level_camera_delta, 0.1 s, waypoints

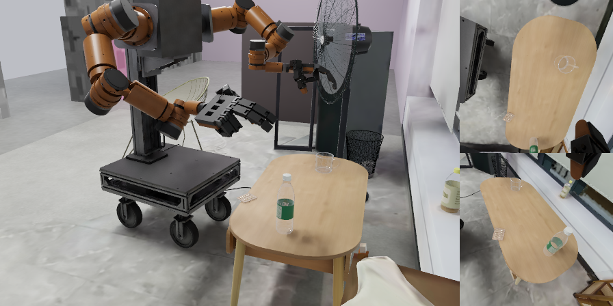R 83 389 1333, 71 64 29, -15 -26 95, 150, tips -94 -46 167, -184 -207 116, -161 -231 110, -37 -91 43, -19 -109 35. L 405 393 1969, 6 87 -49, 86 21 47, 128, tips -94 54 163, -162 190 136, -138 213 133, -37 90 43, -18 109 35. Base. Camera 805, 0 34 94, 100 0 0

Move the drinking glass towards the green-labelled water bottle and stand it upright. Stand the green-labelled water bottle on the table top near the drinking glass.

R500500500500500500500t500500500i500500500m500500500r500500499l500500500 L500500500500499501499t500500500i501499501m501499501r500500499l500500499 B513515493
